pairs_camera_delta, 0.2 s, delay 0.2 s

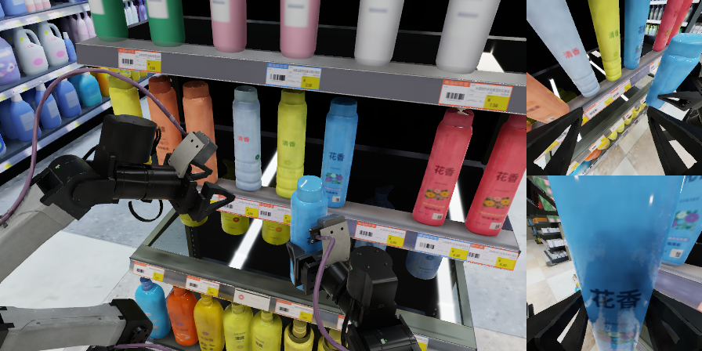R 81 125 703, -42 -45 79, 91 -23 34, 61. L -87 17 691, 76 5 65, 54 51 -67, 85. Camera 765, 0 -84 -55

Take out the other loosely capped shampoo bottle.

R: position x=+52 y=-33 z=-36 rotation rx=+0.2 ry=+14.0 rz=+9.0 grip=-41 | L: position x=-23 y=-19 z=+15 rotation rx=+5.4 ry=-6.5 rz=-12.2 grip=+1
